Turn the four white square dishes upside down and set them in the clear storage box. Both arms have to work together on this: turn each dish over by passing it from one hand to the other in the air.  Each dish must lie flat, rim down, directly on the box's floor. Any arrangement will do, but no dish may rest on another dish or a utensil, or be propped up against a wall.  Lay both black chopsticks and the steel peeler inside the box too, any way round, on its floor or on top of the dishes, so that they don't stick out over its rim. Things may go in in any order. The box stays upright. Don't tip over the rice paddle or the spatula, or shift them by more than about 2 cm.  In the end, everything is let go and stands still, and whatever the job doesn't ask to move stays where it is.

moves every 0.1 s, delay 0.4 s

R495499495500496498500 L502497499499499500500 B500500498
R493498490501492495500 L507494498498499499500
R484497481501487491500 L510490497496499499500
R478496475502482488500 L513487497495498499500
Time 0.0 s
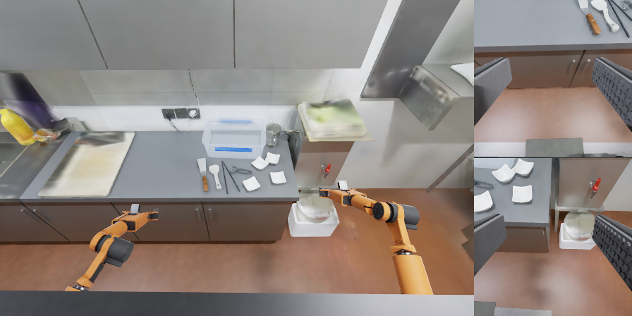C547 R598699389496569572600501504073e607652252 L408713371501571571600500499073e402655235 E500547

R474496471502479487500 L516482496494497499500
R474495468502478486500 L518480494493497499500
R473495468502478485500 L521477494492496499500
R473496468502478485500 L522475494491496498500
R473495469502478485500 L523473494491496498500e514496530
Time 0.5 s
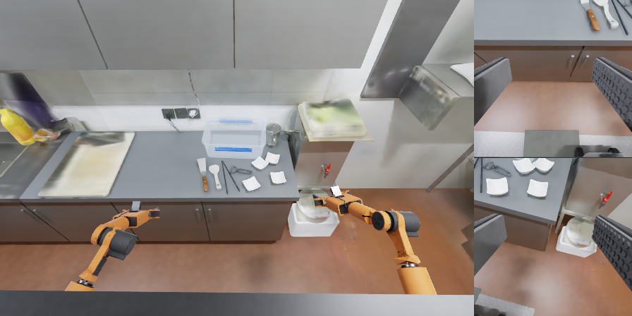C547 R586696379488568572594484531073e613652245 L412707368498576564600499504073e407655239 E500547

R473495469502478485500 L522473494491496499500e510495532
R472495469502477486500 L521473494491496499500
R473495469502477486500 L522473494492496498500
R474495470502478485500 L523473494492496498500e510489535
R473495470502478485500 L522474494491496499500e505487538
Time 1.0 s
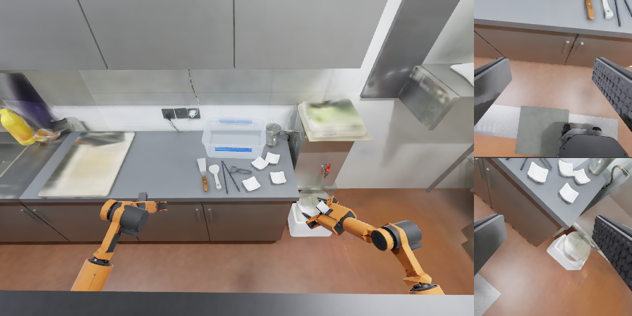C547 R569693362477570568565459564073e623651239 L422695364495586550599498513073e417653252 E500547

R472495470502478486500 L520473494491496499500
R473495470503478486500 L522473494491496499500
R473494470503477485500 L521475495492496499500e507483534
R472494470502477485500 L519477495493497499500e500483533
R474495473502479486500 L514481496494498499500
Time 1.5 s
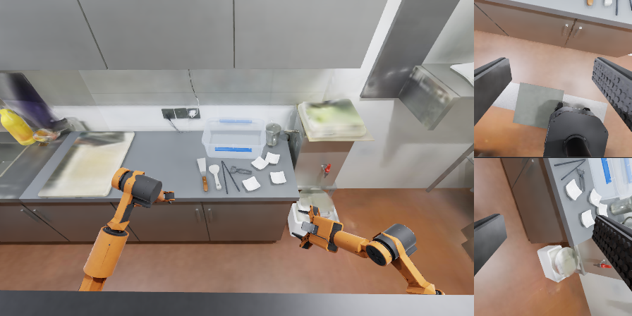C547 R552691344468574559520445581073e629649242 L432681360493594534597499523073e423647269 E500547

R475495474502481487500 L514484497494498499500
R482496481502486490500e486503512 L511488498496499499500e497489519
R488497488501490493500e488503507 L508491499497499500500e488492516
R496499495500495497500 L503496500
L502498501
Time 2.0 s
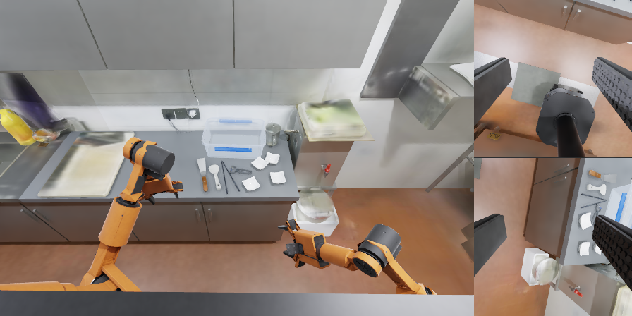C547 R537688328467581549472442577073e628649249 L441670356493598521596500529073e428640283 E500547

R503500502
R504501502
R504501501
R502500501
hold
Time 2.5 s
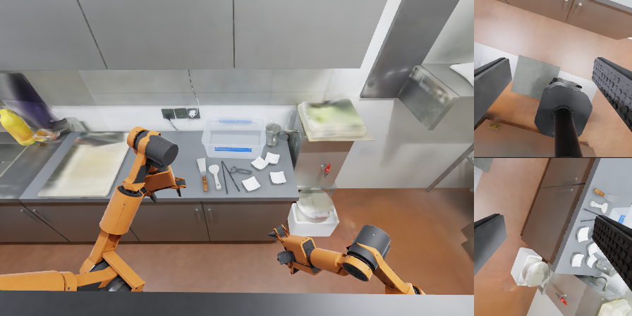C547 R532687324466582546463443573073e623650253 L443668356493598518595501531073e427637287 E500547

R501507500e500507500 L500507500e499508499
R501514500e500514500 L500514500e499515499
R500518500e500518500 L500518500e500518499
R500518500e500518500 L500518500e500518499
R501518500e500518500 L500518500e500518499
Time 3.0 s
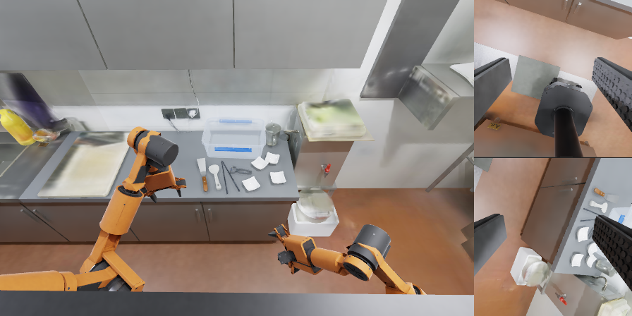C547 R532688325466582547462443573073e623651253 L443669356494598518595501531073e427639288 E500547

R501518500e500518500 L500518500e499518499
R500518500e500517500 L500518500e499518499
R500517501e499517501 L500517500e500518499
R500517501e500518501 L500517500e500518499
R500518500e500518500 L500518500e500519499
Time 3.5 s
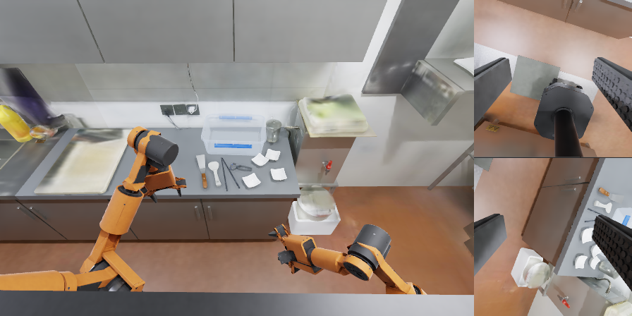C547 R527686324467582547463443573073e617648251 L438666356494598518596501530073e422636288 E500547

R500518500e500518500 L500518500e499519499
R500518500e500518500 L500518500e499519499
R500518500e500518500 L500518500e500519499
R501518500e500518500 L500518500e500519499
R501518500e500518500 L500518500e500518499
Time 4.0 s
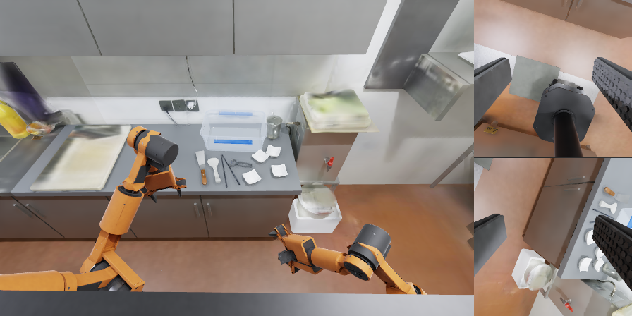C547 R534688323467582547463443573073e624651250 L444669355494598518595501530073e428638286 E500547

R500518500e500517500 L501518500e500518499
R500517500e500517501 L501518500e499518499
R500518500e500518501 L500518500e499518499
R500518500e499518500 L500518500e500519499
R500518500e499518500 L500517500e500518499
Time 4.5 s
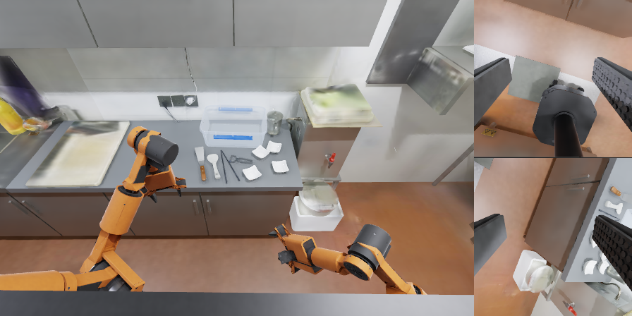C547 R528681328467582547463443573073e618644254 L439662360494598518596501529073e423632292 E500547

R500518500e500518500 L500518500e499518499
R500518500e500518500 L500518500e499518499
R500518500e500518500 L500518500e500518499
R500518500e500518500 L500518500e500518499
R500517500e500518501 L500518500e500518499
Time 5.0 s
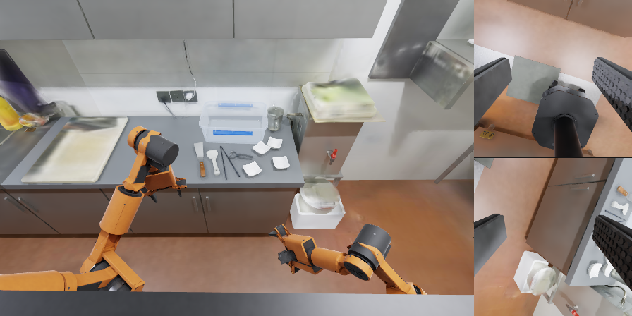C546 R527686327466582547462443573073e618649254 L438667358494598518595501530073e422636290 E500547

R500517500e500518501 L500518500e500518499
R500518501e500518500 L500517501e499518499
R500518500e500518500 L500518500e499518499
R500518500e500518500 L500518500e500519499
R500518500e500518500 L500518500e500519499
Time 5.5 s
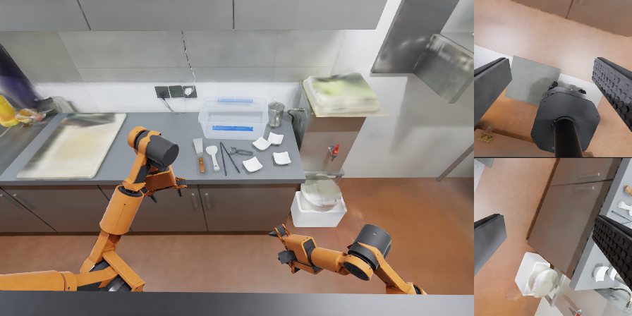C546 R532687326467582547463443573073e622650253 L443668359494598518596501529073e426637291 E500547

R500518500e500518500 L500518500e499518499
R500518500e500518500 L500518500e499518499
R500517500e500518500 L500518500e500518499
R500517500e500518500 L500518500e500518499
R500518500e500518500 L500517500e500519499
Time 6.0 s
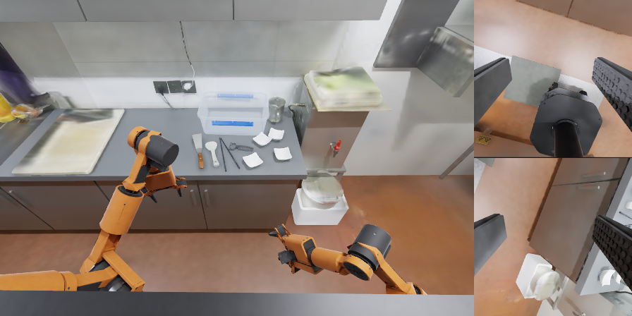C547 R530685325467582547463443573073e620647252 L441666357494598518596501530073e424635289 E500547

R501512500e500512500 L500511500e499513499
R500506500e500506500 L500506500e499507499
R500503500e500503501 L499503500e500504499
R500503500e500504501 L500503500e500505499
R500503500e499505502 L500503500e500505500
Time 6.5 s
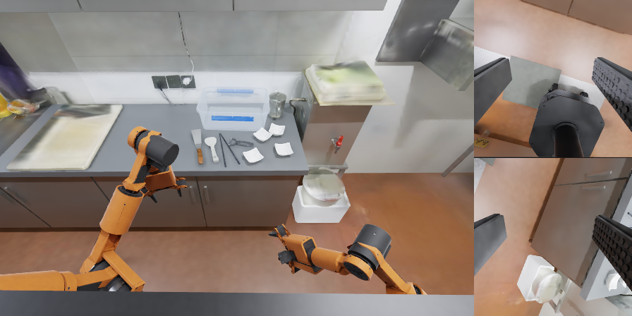C547 R529685327467582547463443574073e618647253 L440666360494598518596501529073e423634291 E500547

R500503500e499506502 L500503500e500506501
R500504500e499505501 L500504500e499505499
R500502500e499503501 L500503500e499504499
R500502500e499504501 L500502500e500504500
R500503500e499505501 L500502500e500505500
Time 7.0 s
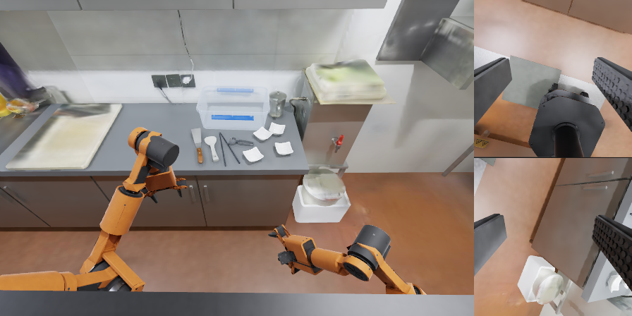C547 R531687325467582547463443573073e621648252 L441667358494598518596501529073e425636289 E500547

R500503500e499506502 L500503500e500506500
R500504500e500505501 L500504499e500505499
R500503500e500503501 L500503500e500504499
R500502500e499504501 L500503500e500504500
R500502500e499505502 L500502500e500505500
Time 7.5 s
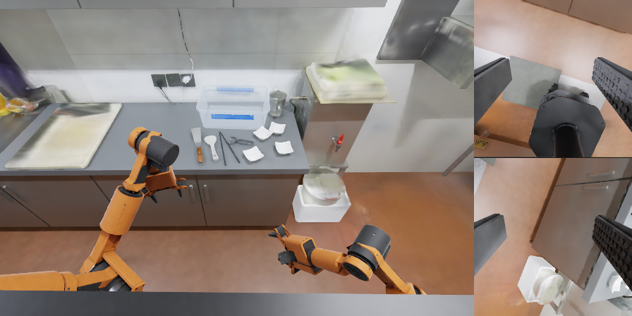C547 R531687325467582547463443574073e621648252 L441667358494598518596501529073e425636289 E500547

R500503500e499506502 L500503500e500506501
R500504500e500505501 L500503500e500505500
R500503500e500504501 L500503500e500504500
R500503500e499505501 L500503500e500505500
Re499505502 Le500504501
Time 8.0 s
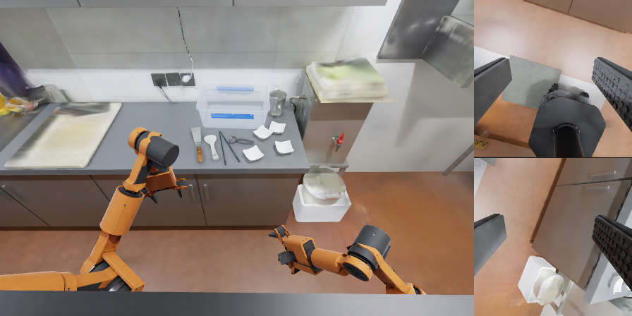C547 R530686324467582547463443574073e619648251 L440667357494598518596501529073e423635289 E500547

Re500502501 Le499503499
Re500500500 Le499501499
Re500500500 Le500501499
Re500500500 Le500501499
hold
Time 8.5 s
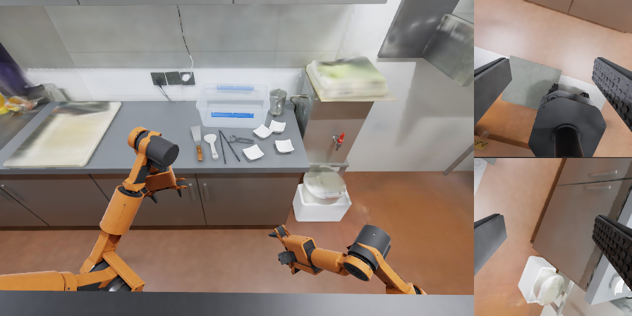C547 R530685324467582547463443574073e619647251 L440666357494598518596501529073e424635290 E500547

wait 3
B505501498
B510501496
B515502495
B518502494
B520503493
B520503493
B520503493
B520503493
B520503493
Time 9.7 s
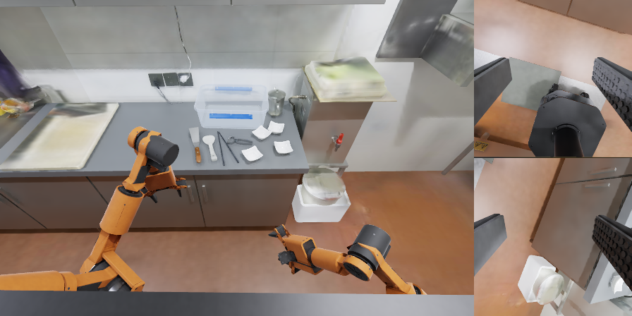C547 R529684324467582547463443574073e618647250 L440665358494598518596501528073e423634290 E500547

B519503493
B519503493
B519503493
B519503494
B520503494
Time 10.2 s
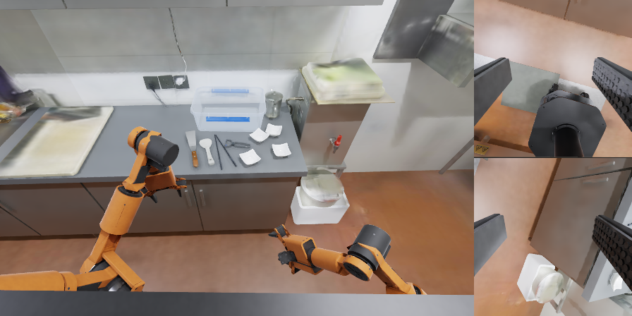C547 R531686326467582547463443574073e621649252 L442667359494598518596501529073e425636291 E500547

B520503493
B520503493
B520503493
B520502493
B519502493
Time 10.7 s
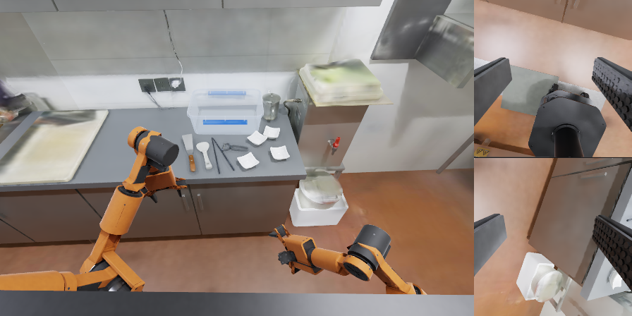C547 R528684328467582547462443573073e618647256 L438665360494598518595501530073e422634292 E500547

B519503493
B519503493
B520503494
B520503494
B520503494
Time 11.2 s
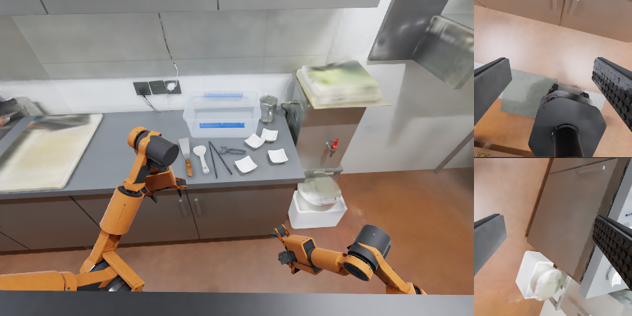C547 R531685326467582547463443574073e620647253 L442666359494598518596501529073e425635291 E500547

B520503493
B519503493
B519503493
B519503493
B520503493
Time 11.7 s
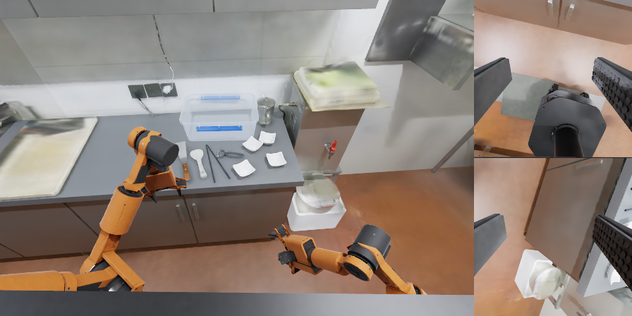C546 R532685327467582547463443574073e621647253 L443665360494598518596501529073e426635292 E500547

B520503493
B520503493
B520503493
B519503493
B519503494
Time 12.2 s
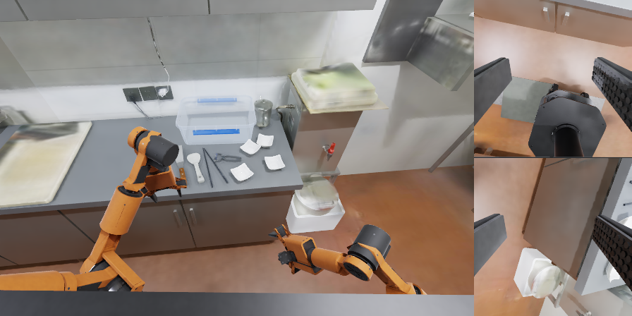C546 R530681326467582547463443574073e620643252 L441662359494598518596501528073e424631291 E500547

B519503494
B520503493
B520503493
B520502493
B520502493
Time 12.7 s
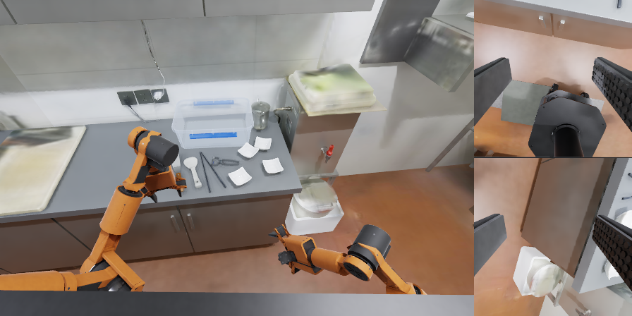C546 R527683328467582547463443573073e617645255 L438664361494598518596501529073e421633292 E500547

B519502493
B519502493
B519502493
B520502493
B520502494
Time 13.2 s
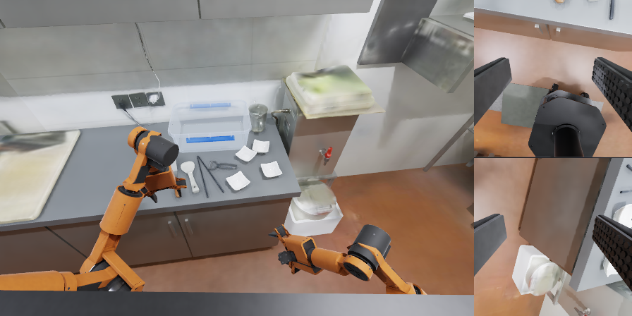C547 R532687326467582547463443573073e622649253 L443667358494598518596501529073e427636290 E500547

B520502494
B520502493
B520502493
B520502493
B520502493
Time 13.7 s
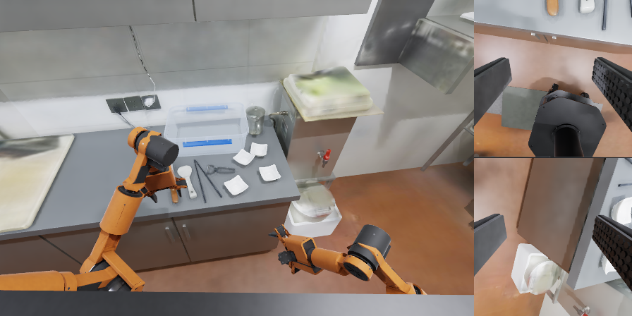C547 R531685327467582547463443574073e620647253 L442665360494598518596501528073e425634292 E500547

B519501494
B519501493
B519501493
B520501493
B520502493
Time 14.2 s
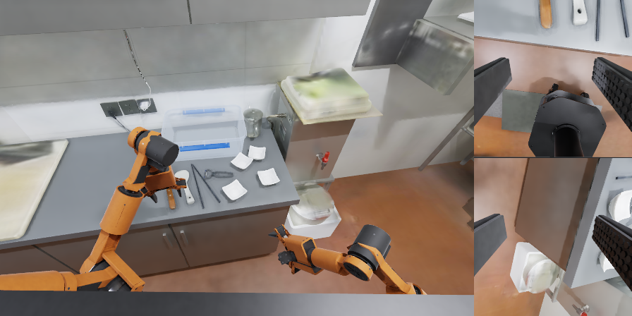C547 R530686326467582547463443574073e620648253 L441667359494598518596501529073e424636291 E500547

B520502494
B520502494
B520501494
B520501493
B520501493
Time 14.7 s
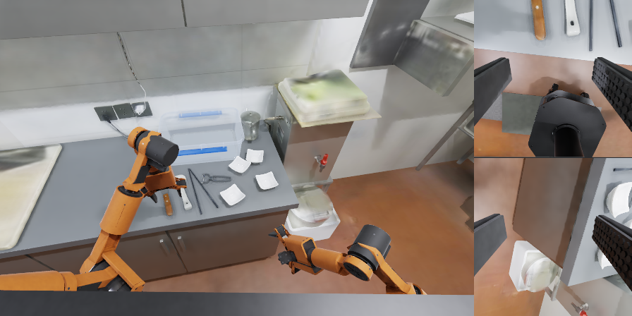C547 R534685330467582547464443574073e623647256 L445666363494598518596501528073e428635295 E500547

B520501493
B520501493
B520501493
B519502493
B519502493
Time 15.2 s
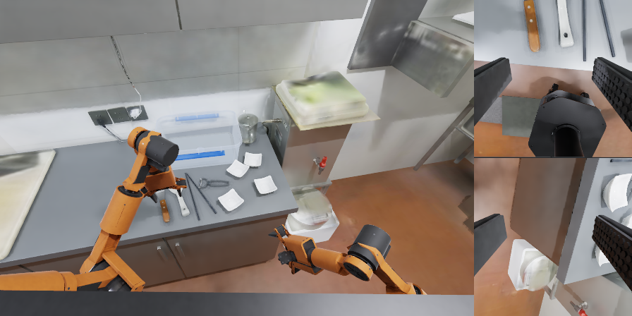C547 R528687326467582547463443574073e617649253 L439667360494598518596501529073e422636291 E500547

B519502493
B520501494
B520501494
B520501493
B520501493
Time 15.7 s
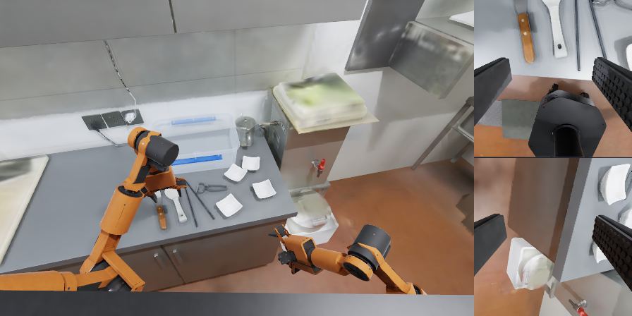C547 R530684328467582547463443574073e619646255 L440664362494598518596501529073e423633294 E500547

B520501493
B520502493
B520502493
B520502493
B520501493
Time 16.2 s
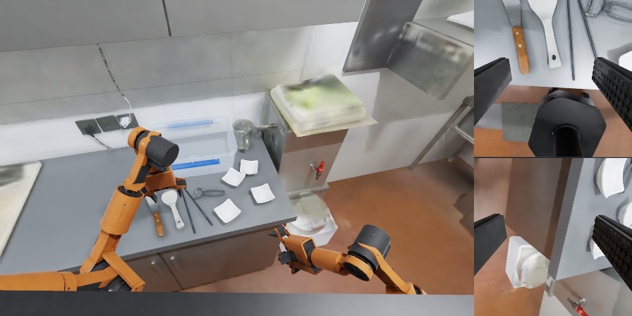C547 R532686328467582547464443574073e621649254 L443667361494598518596501528073e425636293 E500547

B520501493
B520501494
B519501494
B519502494
B519502493
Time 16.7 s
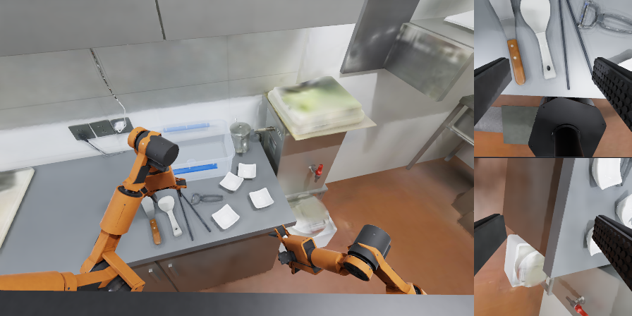C546 R533689328467582547463443574073e622651254 L444670361494598518596501528073e427639293 E500547

B520502493
B520501493
B520501493
B520501493
B520502493
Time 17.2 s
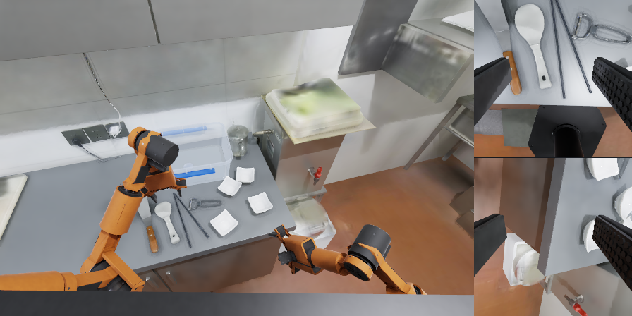C546 R527685328467582547463443574073e617647254 L438665361494598518596501529073e421635293 E500547

B520502493
B520502493
B520501494
B520501494
B520501493
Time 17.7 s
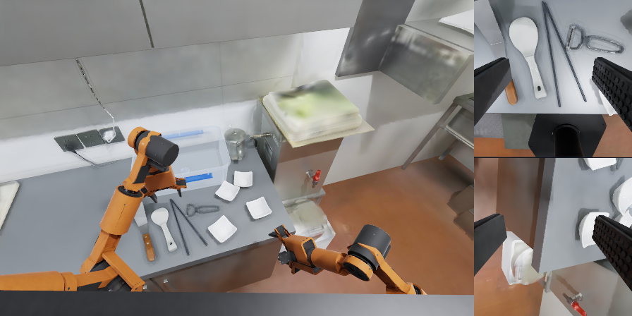C546 R529683326467582547464443574073e618645252 L440664359494598518596501528073e423633291 E500547

B520501493
B520502493
B520502493
B520502493
B519502493
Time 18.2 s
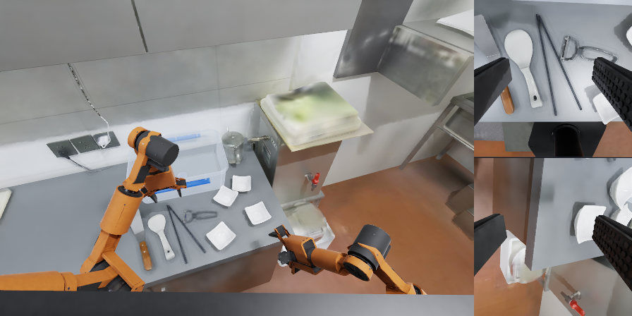C546 R531683328467582547464443574073e620645254 L442664361494598518596501528073e425633293 E500547

B519501493
B519501493
B520501494
B520501494
B520502494
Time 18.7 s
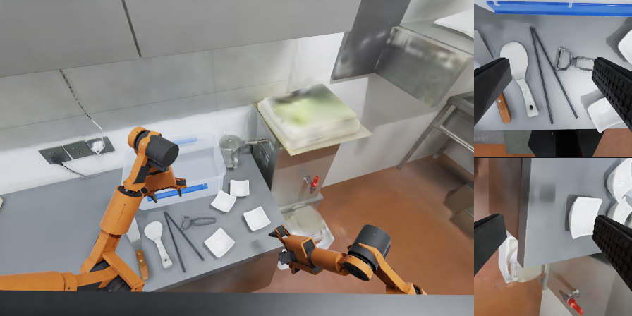C546 R526681325468582547464443574073e615643251 L437662359494598518596501528073e419631291 E500547

B520502493
B515501495
B510501497
B505500498
hold
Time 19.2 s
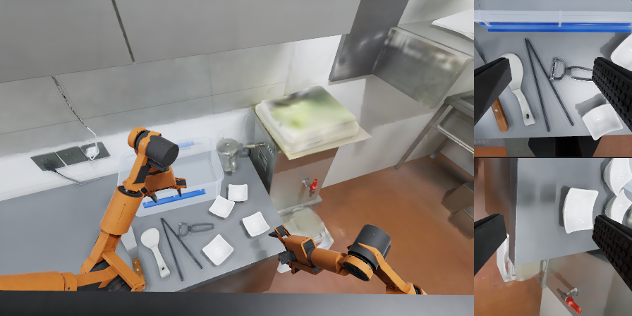C547 R528687326468582547464443574073e617649251 L439668359494598518596501528073e422637291 E500547

hold
hold
hold
R497506507500500500460
R494512513500501500460
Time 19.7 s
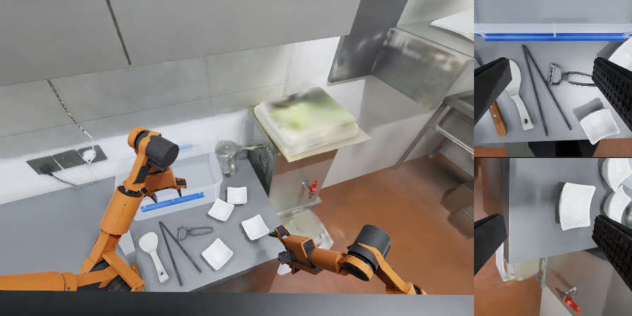C547 R532685326467582547463443573073e621647253 L442666359494598518596501529073e426635290 E500547

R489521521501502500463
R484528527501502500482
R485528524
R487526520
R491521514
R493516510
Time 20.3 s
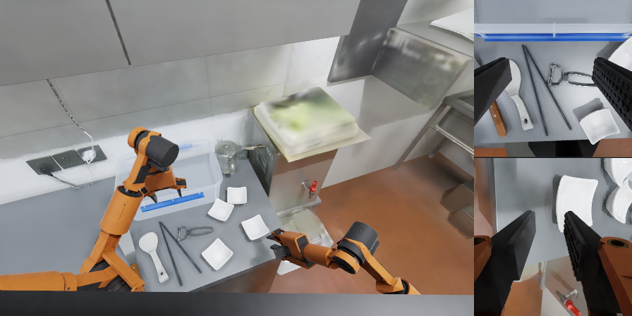C547 R528694335468582548465443574023e618648255 L442666359494598518596501529073e426635290 E500547

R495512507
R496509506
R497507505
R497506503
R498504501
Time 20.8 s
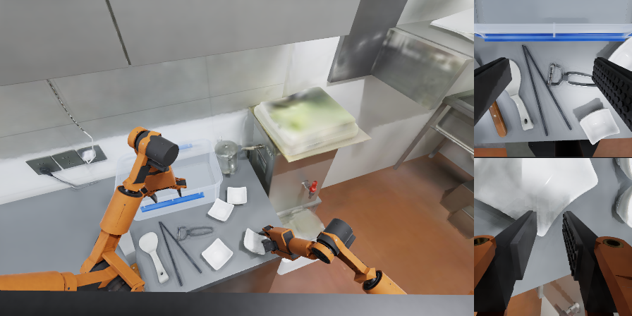C547 R524704342468582548465443574024e613649258 L442666359494598518596501529073e426635290 E500547

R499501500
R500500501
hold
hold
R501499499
